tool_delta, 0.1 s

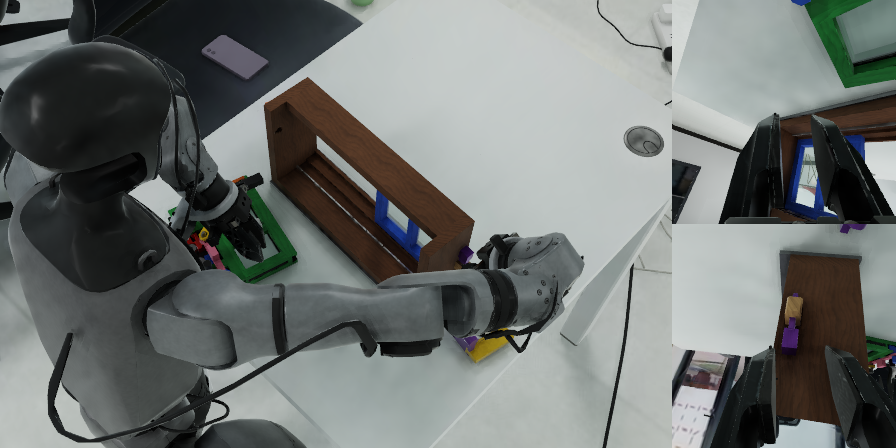R 178 906 536, -27 82 51, -75 15 -64, 32. L -103 954 584, 50 83 -24, 8 23 97, 20. Camera 1054, 0 84 55, 100 0 0

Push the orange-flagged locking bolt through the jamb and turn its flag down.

R497499498500499500501 L500500500500500500499
